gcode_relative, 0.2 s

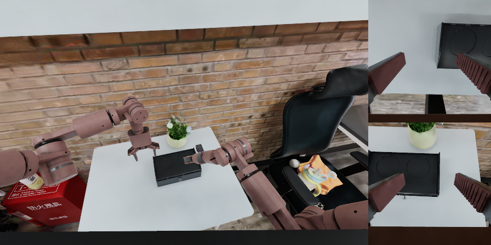R 517 -60 161, 56 16 -82, 28 -96 0, 81. L 511 187 164, -3 -1 -100, 27 -96 0, 81. Base. Camera 58 1 839, 72 0 -69, -1 -100 0

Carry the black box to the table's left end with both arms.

M100 (base) 10.0 -1.2 -0.3
